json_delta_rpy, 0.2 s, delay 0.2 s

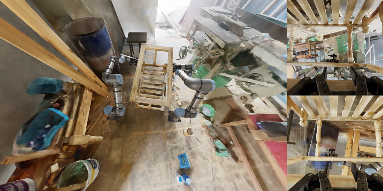R 636 -363 529, 12 97 -23, -98 8 -18, 55. L 730 63 537, -10 -96 -26, 98 -14 14, 57. Camera -329 -19 1390, 49 2 -87, 3 -100 -1

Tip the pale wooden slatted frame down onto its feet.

{"right": {"position": {"x": 2.0, "y": 0.3, "z": -1.8}, "rotation": {"roll": 0.0, "pitch": 0.7, "yaw": 0.0}, "grip": 0.64}, "left": {"position": {"x": 1.4, "y": -0.4, "z": -1.7}, "rotation": {"roll": 0.0, "pitch": 0.2, "yaw": 0.1}}}
